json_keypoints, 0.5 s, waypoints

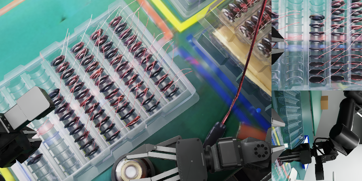R 223 7 177, 50 87 -3, 87 -50 0, 36. L 404 141 75, 0 -26 -97, -100 0 0, 13. Camera 187 32 884, 21 -15 -97, -60 -80 0
{"right": {"points": [162.8, -97.2, 180.4, 198.4, 20.8, 176.5, 247.1, -7.3, 176.7]}, "left": {"points": [404.0, 172.2, 190.4, 387.9, 140.8, 74.5, 421.0, 140.9, 74.6]}}

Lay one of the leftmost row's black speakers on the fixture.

{"right": {"points": [162.8, -96.9, 180.6, 198.1, 21.2, 176.6, 247.4, -7.2, 176.9]}, "left": {"points": [374.3, 204.6, 173.0, 357.9, 172.6, 57.3, 391.7, 172.6, 57.4]}}
